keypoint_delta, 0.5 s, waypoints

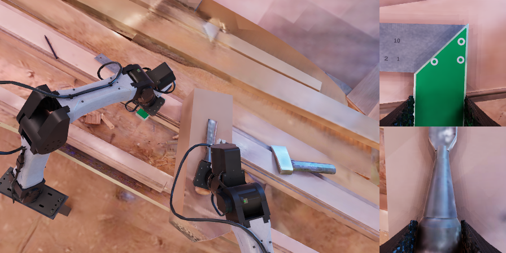R 227 690 179, 3 89 46, 98 7 -20, 38. L 63 814 431, 21 95 23, 82 -5 -57, 41. Camera 932, 23 89 40, 97 -25 0

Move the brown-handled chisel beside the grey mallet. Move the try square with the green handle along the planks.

R512464507541502495466497508 L492469509470500527537497480
